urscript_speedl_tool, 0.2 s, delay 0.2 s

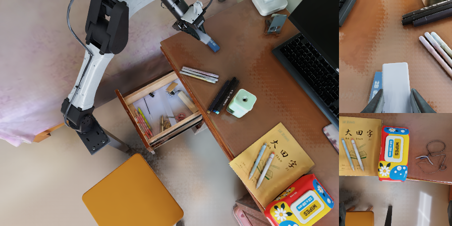R 320 455 -191, 41 86 31, 62 -1 -78, 98. L 113 678 482, 68 59 -43, -66 24 -71, 26. Camera 786, 0 96 26, 100 0 0

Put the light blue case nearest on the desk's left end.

speedl(in_tool([0.000, 0.000, 0.000, 0.00, 0.00, 0.00]), a=5) # right
rq_move(0) # right
speedl(in_tool([-0.057, -0.008, 0.044, -0.01, 0.01, -0.04]), a=5) # left
rq_move(215) # left
